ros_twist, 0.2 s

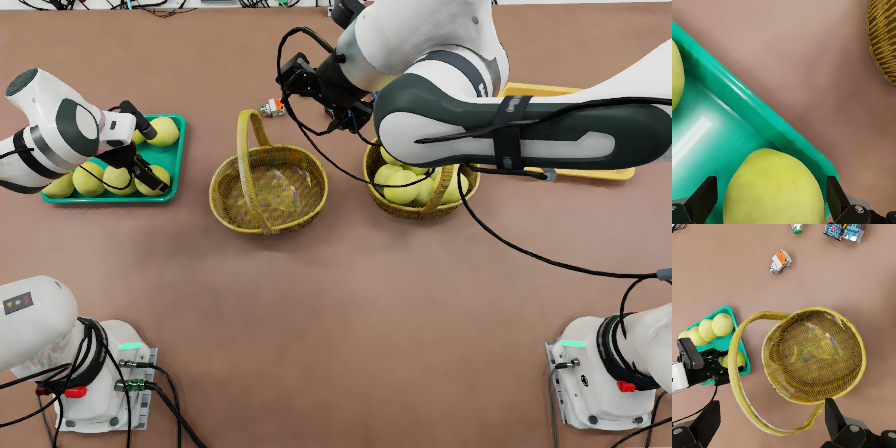R 363 74 352, 15 49 -86, -31 -80 -51, 88. L 407 464 32, -5 -28 -96, -73 -64 23, 89. Camera -53 20 938, 35 1 -94, -1 -100 -1

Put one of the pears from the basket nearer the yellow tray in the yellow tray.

right_twist: {linear: {x: 0.014, y: -0.127, z: 0.003}, angular: {x: 0.10, y: 0.16, z: -0.26}}
right_gripper: {position: 0.089}
left_twist: {linear: {x: 0.000, y: 0.000, z: 0.000}, angular: {x: 0.00, y: 0.00, z: 0.00}}
left_gripper: {position: 0.089}
